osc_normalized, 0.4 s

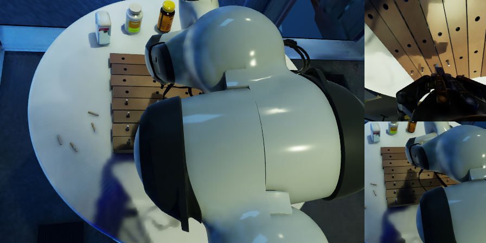R 605 -88 95, -12 -36 -92, 94 -33 0, 4. Camera 105 192 850, 48 -22 -85, -6 -98 21

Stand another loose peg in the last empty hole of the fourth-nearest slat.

[0.061, 0.198, -0.052, -0.228, 0.083, 0.025, 0.99]
